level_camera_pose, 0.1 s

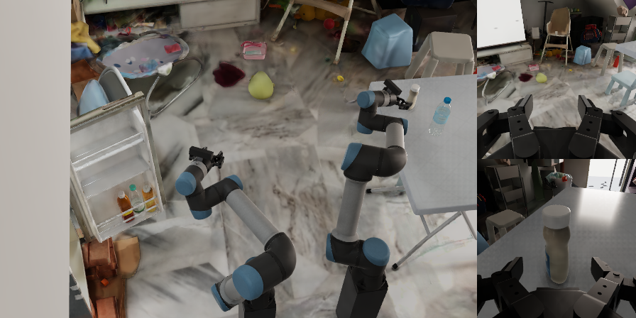R 785 1958 2034, 78 41 46, 50 3 -87, 85. L -105 1823 1576, 32 37 87, 94 0 -34, 57. Camera 2800, 0 76 65, 100 0 0
R696990758578541546550503413085 L474956644532537587594500466057

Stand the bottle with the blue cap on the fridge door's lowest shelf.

R697987754579541545548502413085 L474956644532537587594500466058
